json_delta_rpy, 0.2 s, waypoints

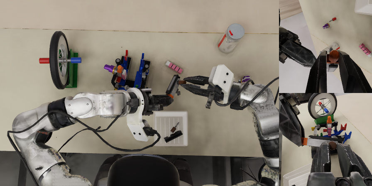R 288 -98 204, 27 91 -33, 95 -30 -6, 11. L 244 -51 192, 23 -78 -58, 15 62 -77, 12. Camera 72 8 938, 25 1 -97, 5 -100 0

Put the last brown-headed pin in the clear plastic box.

{"right": {"position": {"x": -3.1, "y": -16.7, "z": 21.0}, "rotation": {"roll": 0.4, "pitch": 0.1, "yaw": -0.3}, "grip": 0.00}, "left": {"position": {"x": 1.3, "y": 1.0, "z": -0.3}, "rotation": {"roll": 0.3, "pitch": 0.1, "yaw": 0.3}, "grip": 0.00}}
